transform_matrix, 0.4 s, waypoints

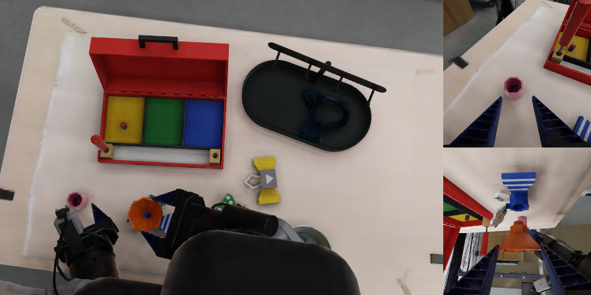R 183 156 122, 14 70 -70, -99 16 -3, 66. L 176 311 57, 67 43 -60, 54 -84 -1, 49. Camera 137 10 1222, 18 2 -98, 14 -99 0
right matrix: -0.096 -0.986 0.135 0.183 -0.694 0.164 0.701 0.156 -0.713 -0.027 -0.700 0.122; gripper: 0.066
left matrix: 0.509 0.536 0.673 0.176 0.314 -0.844 0.435 0.311 0.801 -0.010 -0.598 0.057; gripper: 0.049

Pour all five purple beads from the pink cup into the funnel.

right matrix: -0.119 -0.986 0.115 0.183 -0.701 0.166 0.694 0.159 -0.703 0.003 -0.711 0.118; gripper: 0.025
left matrix: 0.483 0.549 0.682 0.169 0.312 -0.836 0.452 0.316 0.818 -0.005 -0.575 0.051; gripper: 0.050
